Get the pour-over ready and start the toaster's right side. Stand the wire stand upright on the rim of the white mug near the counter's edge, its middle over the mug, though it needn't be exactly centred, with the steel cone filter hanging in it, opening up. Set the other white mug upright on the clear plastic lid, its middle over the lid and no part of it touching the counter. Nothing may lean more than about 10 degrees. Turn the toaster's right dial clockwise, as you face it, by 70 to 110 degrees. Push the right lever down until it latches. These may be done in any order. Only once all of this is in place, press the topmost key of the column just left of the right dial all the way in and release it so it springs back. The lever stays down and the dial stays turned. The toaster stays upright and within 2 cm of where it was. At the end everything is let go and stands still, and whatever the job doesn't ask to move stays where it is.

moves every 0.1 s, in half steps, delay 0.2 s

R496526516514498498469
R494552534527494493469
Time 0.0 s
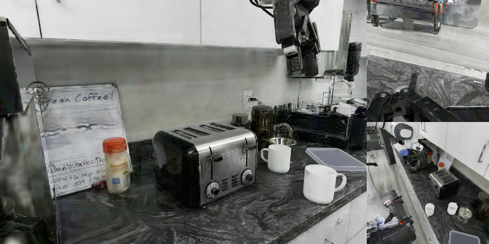C513 R553505349509597477429490430088e634413286

R494554534529496493473
R491566539533494492464
R490570547539494493473
R493556541533496494482
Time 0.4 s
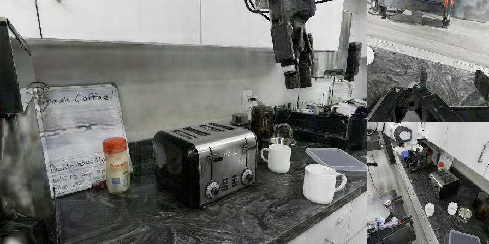C513 R553510352512598486431498428062e633413286

R495562544537496492489
R494568550539496493500
R495556544535496494500
R493564545535496494500
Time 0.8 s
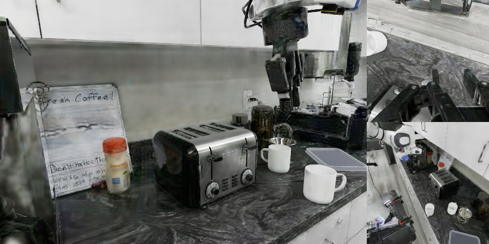C513 R551520359517598506434516426037e630412286

R490568551539496493500
R493554543533496494500
R491564543535496494500
R488568549537494494500
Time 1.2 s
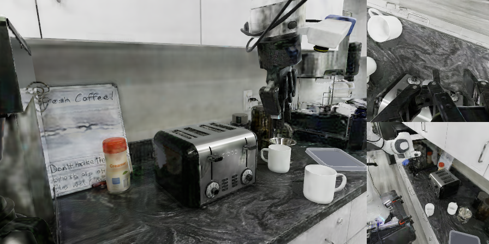C513 R551530365520595524437532429037e625412288

R489556541531496496500
R485566541533494496500
R482570546535494496500
R483558538529496497500
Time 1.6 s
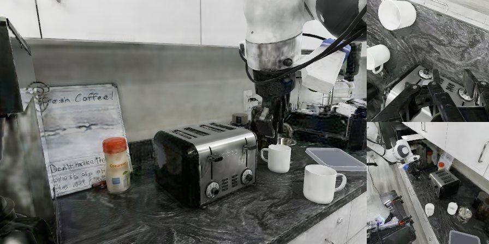C513 R550538370524588541441546434037e617411293

R481568538529496497500
R477572546532494498500
R475556541529496497500
R475566545531496496500
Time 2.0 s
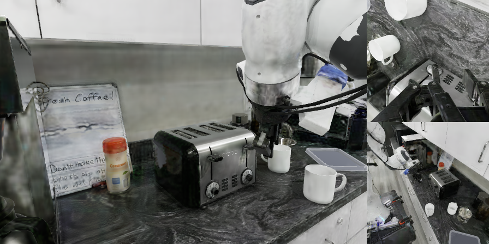C513 R550547376524578557446560441037e609412303

R472568553535496494500
R473556545531498496500
R471564543530498498500
R469562541530496498500
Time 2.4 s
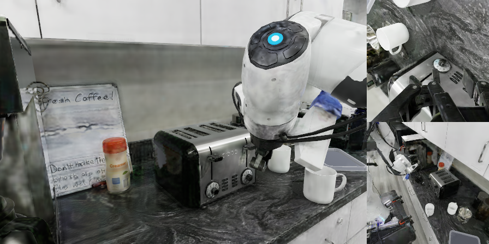C513 R549556382525567570450571450037e601416316

R471558541531496496500
R476546531523498497500
R478542530518498498500
R480532530518498498500
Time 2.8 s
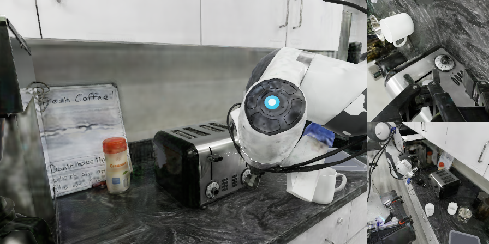C513 R547564386525557579453578459037e592423328

R482526530518498498500
R485524526518498498500
R485522522516498498500
R486520520514498500500
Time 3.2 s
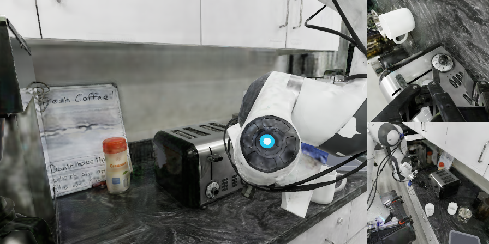C513 R546568389524550583454581464037e586429334

R488518521514498500500
R488516521514498500500
R490512519512500499500
R490508515508500499500
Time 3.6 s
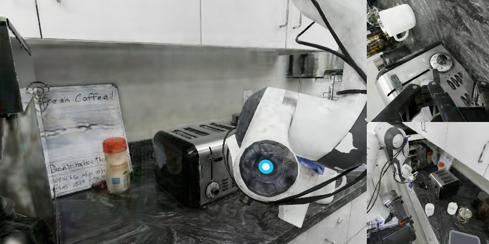C513 R546571391524546585455583467037e583432337

R488502513506500501500
R489498511
R491496511
R493496509
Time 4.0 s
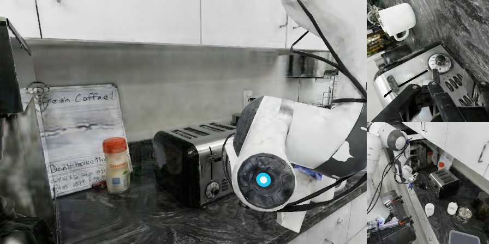C513 R545573391524544586456584469037e581435339

R493498507
R496500504
hold
hold
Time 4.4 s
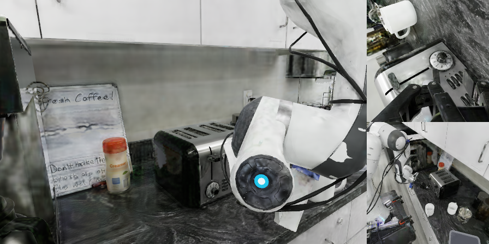C513 R544572393524543587455585471037e580435339

hold
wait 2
R513512526500504496500
R524526549499508492500
R532540568499512488500
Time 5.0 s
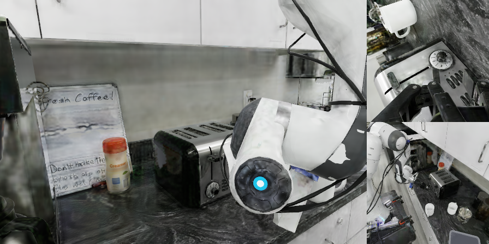C513 R544572393524542587455585471037e579436340

R534548574498514486500
R524542557498510486500
R520538551495508487500
R517532542495506487500
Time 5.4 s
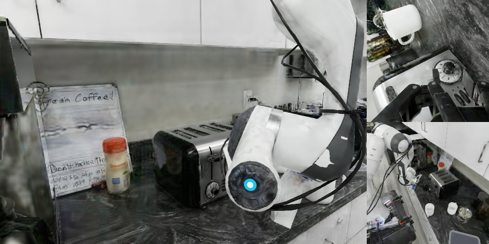C513 R550577403531540586457587475037e578440343

R514524536495506489500
R512520532495506489500
R509518527495504491500
R503512525497502488500
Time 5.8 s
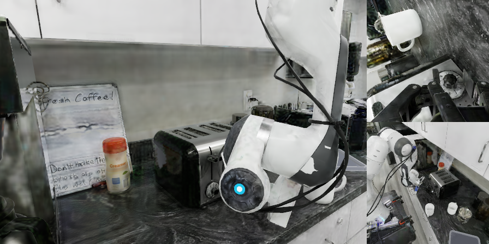C513 R552581408536539585459588477037e577445347

R499508522502502486500
R494504519502500484500
R490504517504500484500
R491504511502500486500
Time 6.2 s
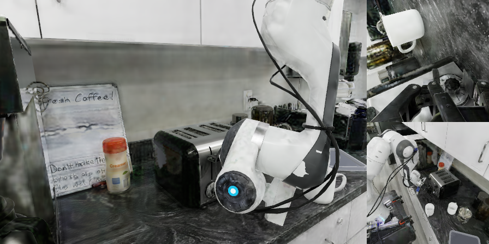C513 R553582412538536585463590479037e576448349

R493504505501500488500
R496502502499500490463
R498500502497500492463
R498498504497502494466
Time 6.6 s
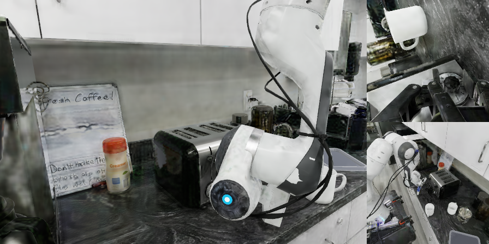C513 R552582413539532586466592481034e574450349

R498498504496502496475
R496500502496502498479
R496500502496500498479
R496500504496500498479
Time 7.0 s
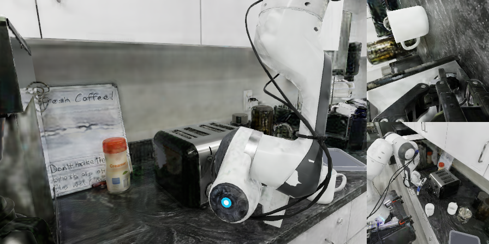C513 R552582413540531586468593481021e573451349

R496500504
R496500504
R496500504
R496500504
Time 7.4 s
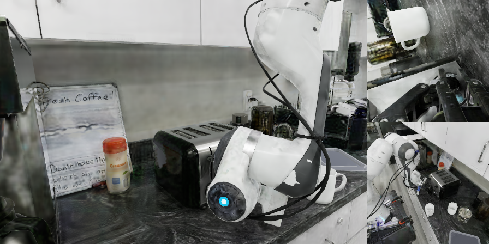C513 R552582413541532586469593480021e573451349

R496502502490500515490
R494504499480500530490
R494506499473500543490
R494506499467498555490
R492506499465496558490
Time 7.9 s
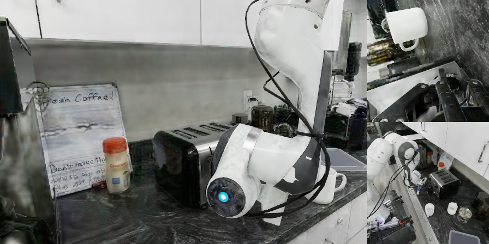C513 R552583413540538583464590476021e577448349

R492506499467496559490
R492504499469496559490
R492504499469496557490
R492504499469496557490
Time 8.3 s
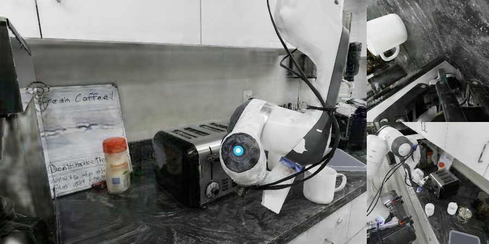C513 R551583412528560575443573463021e587439349

R492502499471496555490
R492502499471498555490
R492502499472498553490
R492500499472500553490
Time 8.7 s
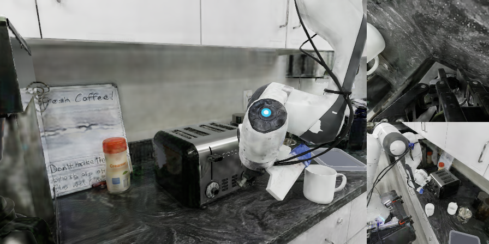C513 R551584412510576564427549452021e597434350

R492500499472500551490
R492500499470502551490
R492498499470502549490
R492498499470502551490
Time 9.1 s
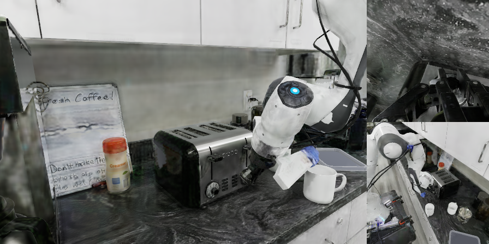C513 R550585411492584553419526447021e605433353

R492498499468502551490
R492496499468504551490
R492496499466504550490
R494496501475504537490e629570547
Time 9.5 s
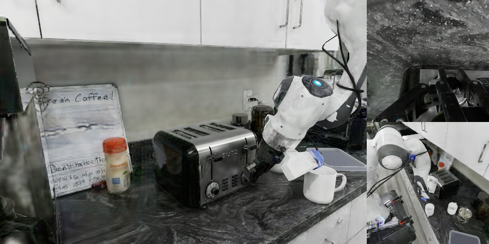C513 R549585411469587539417495444021e619439361

R496496502483504526490e593552531
R498496504492504515490
R498498504495504507490
R498498504497504506490
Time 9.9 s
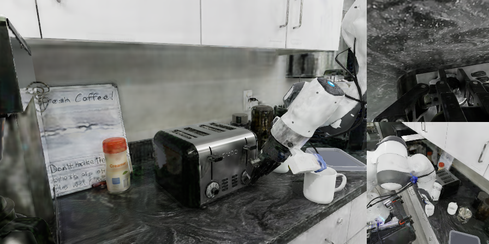C513 R548585410457585531419478446021e633446366

R498498504
R498498504
R498498504
R498498504500504504516
R498498504500504504516
